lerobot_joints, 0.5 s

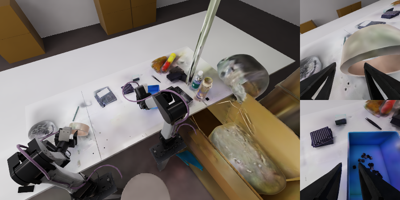R joints 3 90 32 12 20 18, 367 -265 69, 68 -29 -67, -40 -92 0, 37. L joints 23 105 20 53 43 38, 356 252 61, 84 -40 -38, -51 -83 -24, 62. Camera -167 -14 873, 49 -28 -82, -50 -87 0
{"right_j1.pos": 3.4, "right_j2.pos": 89.7, "right_j3.pos": 32.4, "right_j4.pos": 11.8, "right_j5.pos": 19.6, "right_j6.pos": 18.5, "right_grip.pos": 41, "left_j1.pos": 22.7, "left_j2.pos": 104.5, "left_j3.pos": 20.1, "left_j4.pos": 53.0, "left_j5.pos": 43.3, "left_j6.pos": 38.0, "left_grip.pos": 70}

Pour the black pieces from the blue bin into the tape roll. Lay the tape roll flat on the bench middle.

{"right_j1.pos": 3.3, "right_j2.pos": 90.3, "right_j3.pos": 32.2, "right_j4.pos": 12.9, "right_j5.pos": 19.6, "right_j6.pos": 18.4, "right_grip.pos": 40, "left_j1.pos": 21.5, "left_j2.pos": 105.4, "left_j3.pos": 21.5, "left_j4.pos": 54.1, "left_j5.pos": 41.1, "left_j6.pos": 36.1, "left_grip.pos": 69}
